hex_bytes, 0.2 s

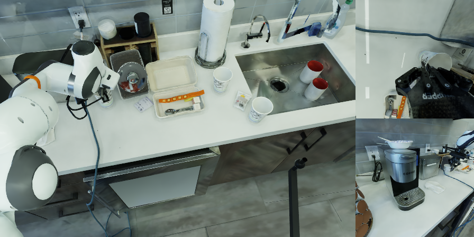R -322 868 640, -8 98 17, -43 -19 88, 9. Camera 962, 0 85 52, 100 0 0

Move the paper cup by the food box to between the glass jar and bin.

7FD8057FB800800800E7B
